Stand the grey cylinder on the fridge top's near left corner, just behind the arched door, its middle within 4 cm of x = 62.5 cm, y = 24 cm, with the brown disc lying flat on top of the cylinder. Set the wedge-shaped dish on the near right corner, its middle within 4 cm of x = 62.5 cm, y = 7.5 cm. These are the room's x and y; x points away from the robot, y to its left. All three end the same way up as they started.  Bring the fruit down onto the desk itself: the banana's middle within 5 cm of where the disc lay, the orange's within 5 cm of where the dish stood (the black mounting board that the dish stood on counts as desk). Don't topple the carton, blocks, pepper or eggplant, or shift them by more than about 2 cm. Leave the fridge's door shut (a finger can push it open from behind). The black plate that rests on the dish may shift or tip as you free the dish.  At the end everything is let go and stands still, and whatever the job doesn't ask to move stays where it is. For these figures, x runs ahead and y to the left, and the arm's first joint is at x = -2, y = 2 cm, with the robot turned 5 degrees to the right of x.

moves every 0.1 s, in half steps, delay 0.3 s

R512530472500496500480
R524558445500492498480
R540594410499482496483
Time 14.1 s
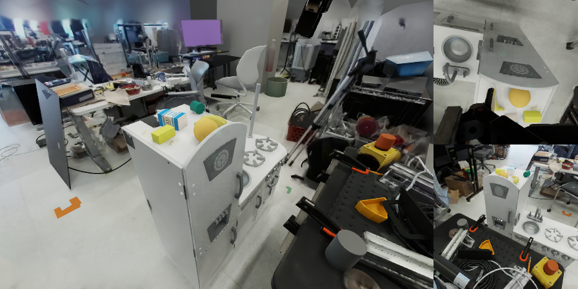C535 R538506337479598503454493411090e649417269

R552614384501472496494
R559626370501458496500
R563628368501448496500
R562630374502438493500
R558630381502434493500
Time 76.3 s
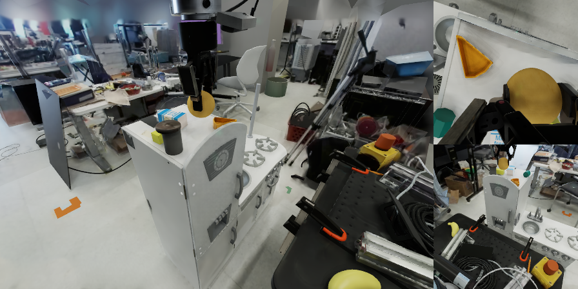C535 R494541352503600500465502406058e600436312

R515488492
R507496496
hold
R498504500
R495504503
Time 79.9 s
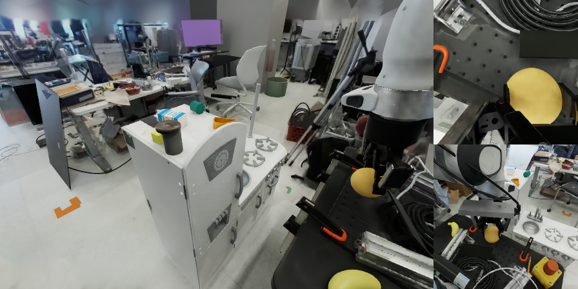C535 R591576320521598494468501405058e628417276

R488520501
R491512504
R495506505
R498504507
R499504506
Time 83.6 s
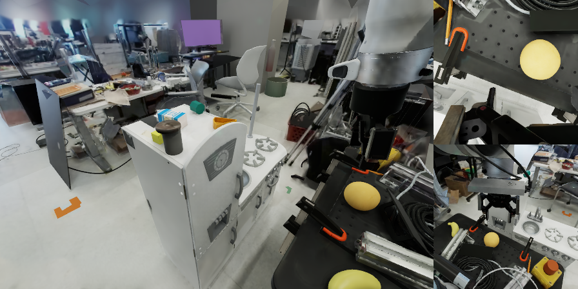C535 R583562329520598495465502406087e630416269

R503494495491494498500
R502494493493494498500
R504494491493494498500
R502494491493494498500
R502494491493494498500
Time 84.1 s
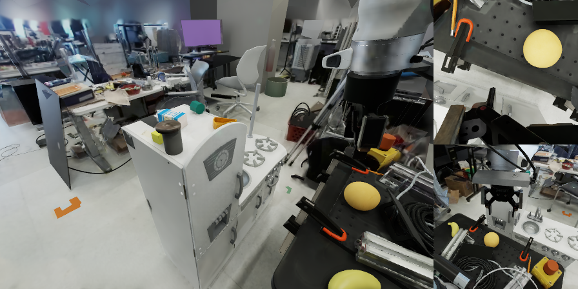C535 R580560332519598495465502407087e630416269

R501494494495496497500
R501496496
R499498496
hold
hold
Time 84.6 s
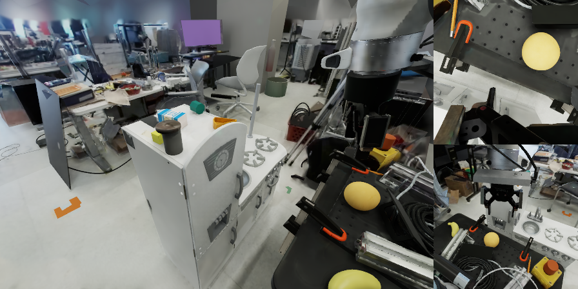C535 R581559331520598493467500406087e630416269

hold
hold
hold
hold
hold
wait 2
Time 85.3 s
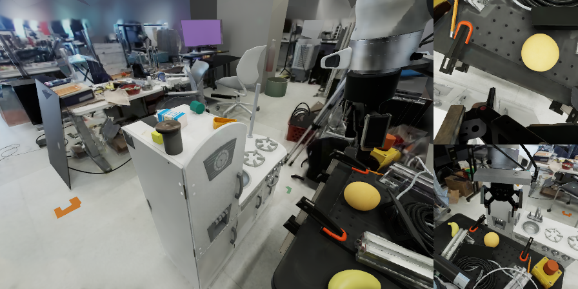C535 R581559331521598493467500406087e630416269

hold
hold
hold
hold
hold
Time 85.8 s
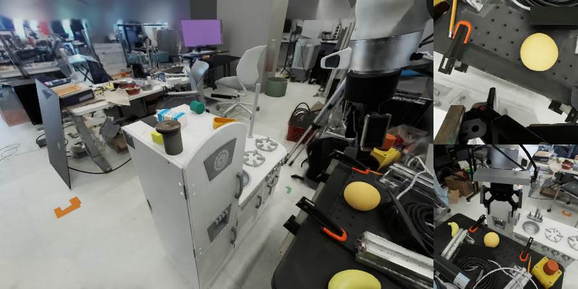C535 R580559330520598492467499406087e630416269

done
